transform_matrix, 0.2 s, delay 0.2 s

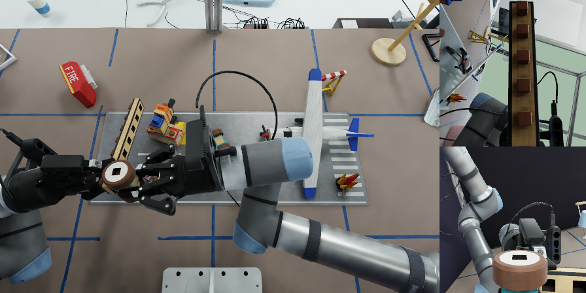R 306 146 282, -11 98 -15, 96 6 -28, 32. L 334 182 277, 24 -97 4, 26 10 96, 32. Camera 226 -18 691, 35 -1 -94, -1 -100 1
right matrix: 0.267 0.958 -0.107 0.306 0.171 0.062 0.983 0.146 0.948 -0.281 -0.147 0.282; gripper: 0.032
left matrix: 0.933 0.263 0.244 0.334 0.224 0.102 -0.969 0.182 -0.280 0.959 0.036 0.277; gripper: 0.032

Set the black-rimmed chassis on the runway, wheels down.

right matrix: 0.271 0.960 -0.065 0.305 0.177 0.016 0.984 0.143 0.946 -0.278 -0.165 0.282; gripper: 0.000
left matrix: 0.935 0.264 0.236 0.332 0.217 0.101 -0.971 0.179 -0.280 0.959 0.037 0.278; gripper: 0.000
